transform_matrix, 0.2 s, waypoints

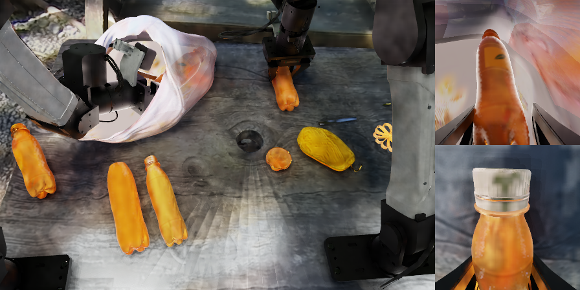R 415 -204 19, -2 0 -100, 5 -100 0, 44. L 382 64 32, 53 -75 -39, -73 -64 23, 54. Camera -83 -1 550, 51 -7 -86, -7 -100 3
right matrix: 0.998 0.054 -0.022 0.415 0.054 -0.999 -0.001 -0.204 -0.022 0.000 -1.000 0.019; gripper: 0.044
left matrix: 0.428 -0.729 0.534 0.382 -0.162 -0.643 -0.749 0.064 0.889 0.234 -0.393 0.032; gripper: 0.054

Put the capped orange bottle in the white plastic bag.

right matrix: 0.998 0.053 -0.021 0.415 0.053 -0.999 -0.001 -0.204 -0.021 0.000 -1.000 0.019; gripper: 0.033
left matrix: 0.412 -0.756 0.509 0.379 -0.187 -0.617 -0.765 0.062 0.892 0.220 -0.395 0.034; gripper: 0.056
